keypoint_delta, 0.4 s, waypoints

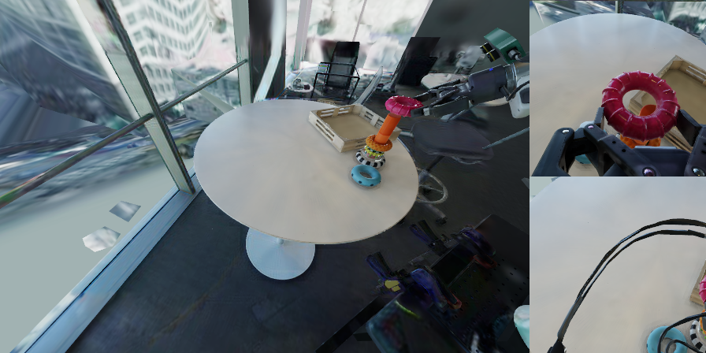R 433 230 506, -70 59 41, 50 -3 87, 87. Camera 466, 1 72 69, 100 -2 0

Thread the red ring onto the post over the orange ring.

R513515531510493509465499455
